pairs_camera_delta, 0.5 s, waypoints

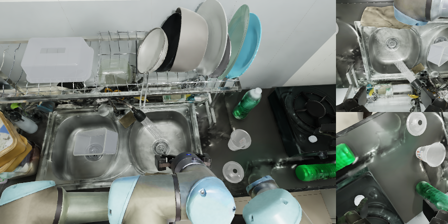R 620 102 788, -22 16 96, -86 -49 -11, 88. L 33 130 609, -11 -4 99, -99 1 -11, 87. Camera 1030, 4 -45 -89

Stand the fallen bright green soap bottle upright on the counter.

R: position x=+121 y=+105 z=+92 rotation rx=-11.0 ry=-8.1 rz=+31.3
